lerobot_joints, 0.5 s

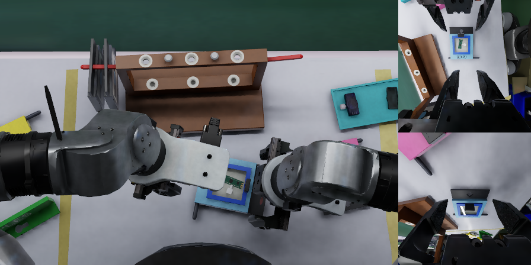R joints -66 -54 58 -34 -102 -80 1, 193 -73 30, 4 25 -97, -98 19 0, 81. L joints -99 58 -75 -34 -61 64 -41, 196 33 102, -8 -31 -95, -98 21 1, 32. Camera 87 5 847, 22 1 -98, 0 -100 -1
{"right_j1.pos": -66.5, "right_j2.pos": -54.3, "right_j3.pos": 57.9, "right_j4.pos": -33.7, "right_j5.pos": -102.0, "right_j6.pos": -79.9, "right_j7.pos": 0.8, "right_grip.pos": 99, "left_j1.pos": -98.8, "left_j2.pos": 57.6, "left_j3.pos": -74.8, "left_j4.pos": -34.1, "left_j5.pos": -60.5, "left_j6.pos": 64.5, "left_j7.pos": -40.6, "left_grip.pos": 38}

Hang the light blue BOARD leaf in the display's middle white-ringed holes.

{"right_j1.pos": -69.5, "right_j2.pos": -54.6, "right_j3.pos": 66.5, "right_j4.pos": -31.5, "right_j5.pos": -102.5, "right_j6.pos": -72.9, "right_j7.pos": 1.6, "right_grip.pos": 100, "left_j1.pos": -98.8, "left_j2.pos": 57.6, "left_j3.pos": -74.8, "left_j4.pos": -34.1, "left_j5.pos": -60.5, "left_j6.pos": 64.5, "left_j7.pos": -40.6, "left_grip.pos": 39}
